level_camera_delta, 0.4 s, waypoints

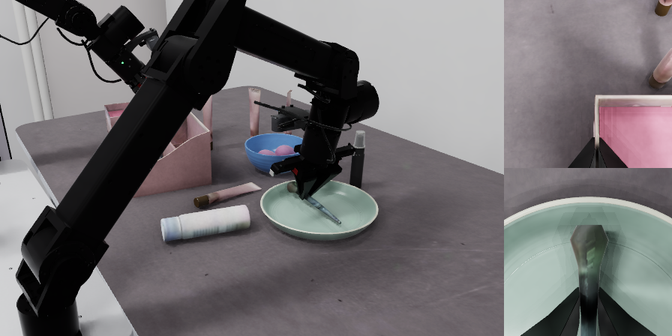R 96 386 764, -15 96 24, 86 1 52, 12. L -214 304 1086, 59 77 24, 38 0 -92, 2. Camera 415, 0 40 92, 100 0 0

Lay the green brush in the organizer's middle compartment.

R391399550507508499488 L500500500500500500498
